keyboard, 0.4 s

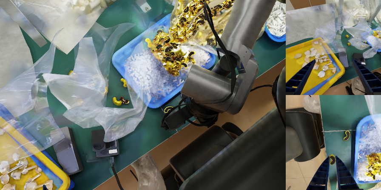R 154 837 127, 0 100 -1, -53 1 85, 15. L -267 654 -99, -22 57 79, 96 -2 28, 102. Camera 895, 0 98 20, 100 0 0

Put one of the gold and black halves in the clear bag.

R> r6 x4
